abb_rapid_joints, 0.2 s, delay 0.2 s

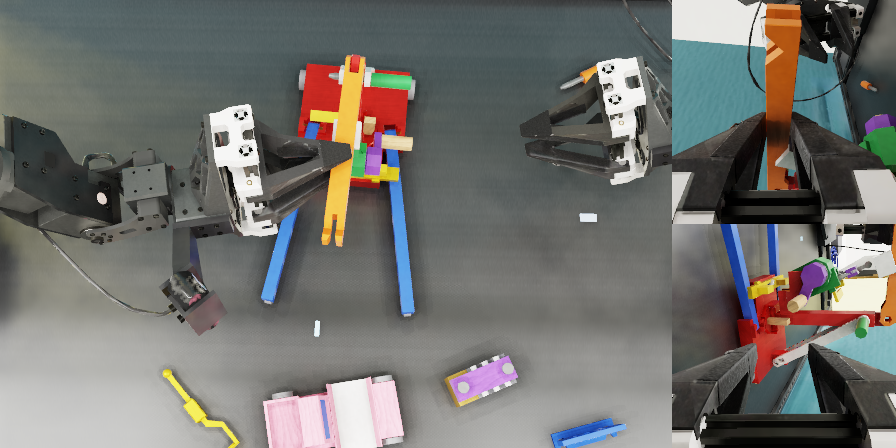R joints -54 -7 68 102 63 128, 125 -179 112, -12 94 -32, 11 33 94, 34. L joints 6 10 51 -6 -61 88, 73 3 186, 20 -98 0, -11 -2 -99, 14. Camera -149 -10 780, 27 2 -96, 3 -100 -1
T_ROB_R: MoveAbsJ [-53.6,-6.7,68.0,102.4,62.7,127.6], vmax, fine, tool0;
T_ROB_R: g_MoveTo 33.9;
T_ROB_L: MoveAbsJ [6.5,9.9,50.7,-5.5,-61.0,87.8], vmax, fine, tool0;
T_ROB_L: g_MoveTo 13.8;

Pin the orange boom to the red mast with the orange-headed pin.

T_ROB_R: MoveAbsJ [-53.9,-6.5,67.5,101.0,62.8,126.9], vmax, fine, tool0;
T_ROB_R: g_MoveTo 33.8;
T_ROB_L: MoveAbsJ [6.5,9.9,50.9,-5.5,-60.9,87.6], vmax, fine, tool0;
T_ROB_L: g_MoveTo 0.0;
